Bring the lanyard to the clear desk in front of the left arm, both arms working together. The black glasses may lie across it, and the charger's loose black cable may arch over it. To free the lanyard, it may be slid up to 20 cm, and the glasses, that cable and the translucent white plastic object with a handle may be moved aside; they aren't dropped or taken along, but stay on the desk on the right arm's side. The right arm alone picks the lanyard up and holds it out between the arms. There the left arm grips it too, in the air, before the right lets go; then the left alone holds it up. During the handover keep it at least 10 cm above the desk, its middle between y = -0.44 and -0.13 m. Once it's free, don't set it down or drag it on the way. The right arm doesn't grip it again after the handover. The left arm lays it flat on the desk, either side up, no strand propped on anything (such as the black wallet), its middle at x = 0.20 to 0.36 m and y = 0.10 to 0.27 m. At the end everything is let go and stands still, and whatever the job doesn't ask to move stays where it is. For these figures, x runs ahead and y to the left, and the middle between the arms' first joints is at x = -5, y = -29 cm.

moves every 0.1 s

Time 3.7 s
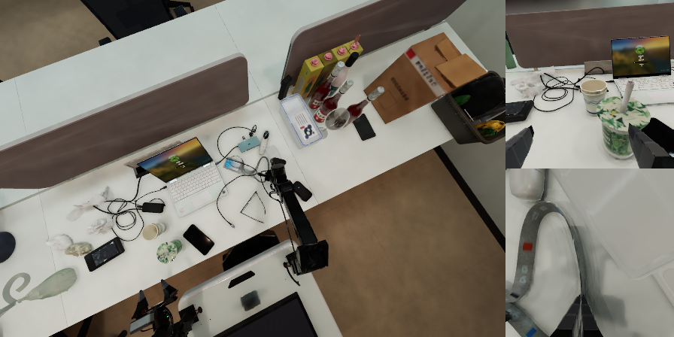C581 R522709276479589540593531480001 L394673152456505590590502544088

R500503500
R501503499
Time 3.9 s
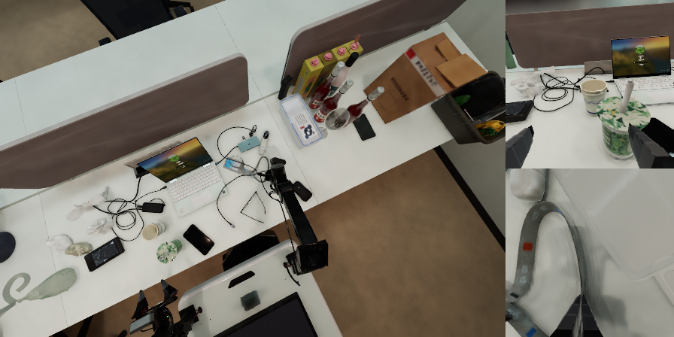C581 R522709276479589540593531480001 L394673152456505590590502544088

R501503499
R501503499
R501502499
R501502499
R500497497504502499500
R499492496509503498500
